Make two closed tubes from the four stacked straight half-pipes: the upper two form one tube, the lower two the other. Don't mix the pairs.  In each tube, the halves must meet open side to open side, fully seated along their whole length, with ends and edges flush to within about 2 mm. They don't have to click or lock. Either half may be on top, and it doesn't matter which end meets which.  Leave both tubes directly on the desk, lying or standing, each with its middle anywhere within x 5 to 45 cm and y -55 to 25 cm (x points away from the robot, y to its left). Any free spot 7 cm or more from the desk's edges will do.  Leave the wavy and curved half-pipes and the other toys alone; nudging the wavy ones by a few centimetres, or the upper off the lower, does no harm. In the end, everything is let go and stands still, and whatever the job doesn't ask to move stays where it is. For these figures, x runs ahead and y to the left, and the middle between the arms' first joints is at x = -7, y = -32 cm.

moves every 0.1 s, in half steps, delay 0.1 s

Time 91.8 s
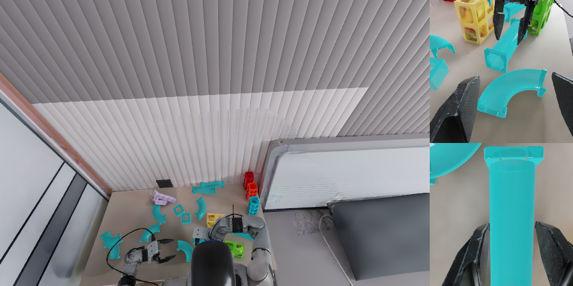C548 R483756312461592503512502599038e540701312 L450739301590530530532499405059e421704249

R526530491496500487490
R529532487496500487490
R533536488495502485490
R533536486495502485490
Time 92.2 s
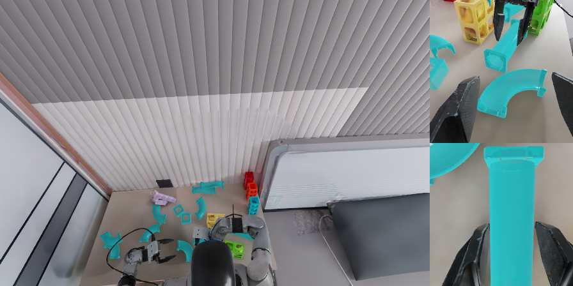C548 R483756312461592503513502599038e540701311 L450739301590530530532499405059e421704249

R536538484493500482490
R534536484493500484490
R536536484493500484490
R536536484495500483490
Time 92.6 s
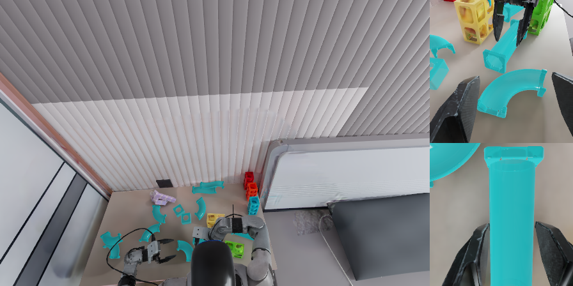C548 R482756312461592503513502599038e540701311 L450739301590530530532499405059e421704249

R536536484495500483490
R529528487496500487490
R520518490498498489490
R516514493498498491490
